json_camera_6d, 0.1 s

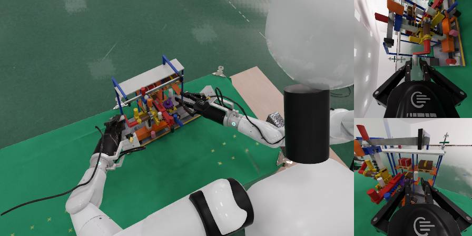R 13 -88 1285, -78 -37 50, 61 -65 46, 32. L -223 6 1193, 9 -58 81, 22 81 55, 25. Camera 1196, 0 -57 -82
{"right": {"position": [0.013, -0.088, 1.285], "rotation": [-0.158, -0.663, -0.732, 0.606, -0.650, 0.459], "gripper": 0.032}, "left": {"position": [-0.223, 0.006, 1.193], "rotation": [0.972, -0.124, -0.201, 0.217, 0.806, 0.550], "gripper": 0.025}}

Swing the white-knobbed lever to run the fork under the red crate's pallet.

{"right": {"position": [0.005, -0.094, 1.288], "rotation": [-0.156, -0.658, -0.737, 0.611, -0.650, 0.451], "gripper": 0.032}, "left": {"position": [-0.223, 0.006, 1.193], "rotation": [0.972, -0.123, -0.200, 0.215, 0.807, 0.551], "gripper": 0.025}}
